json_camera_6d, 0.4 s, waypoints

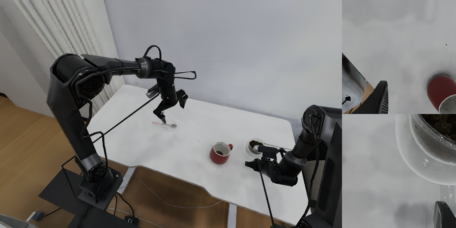R 409 234 756, 12 11 99, 98 13 -13, 13. L 9 -5 682, 16 62 77, 73 -60 33, 100. Camera 756, 0 -69 -72
{"right": {"position": [0.409, 0.234, 0.756], "rotation": [0.142, -0.985, 0.093, 0.982, 0.129, -0.134], "gripper": 0.013}, "left": {"position": [0.009, -0.005, 0.682], "rotation": [-0.668, -0.500, 0.550, 0.725, -0.602, 0.334], "gripper": 0.100}}

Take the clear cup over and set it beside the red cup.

{"right": {"position": [0.413, 0.238, 0.762], "rotation": [0.166, -0.983, 0.079, 0.977, 0.153, -0.147], "gripper": 0.000}, "left": {"position": [0.008, -0.005, 0.682], "rotation": [-0.670, -0.500, 0.549, 0.724, -0.603, 0.335], "gripper": 0.100}}
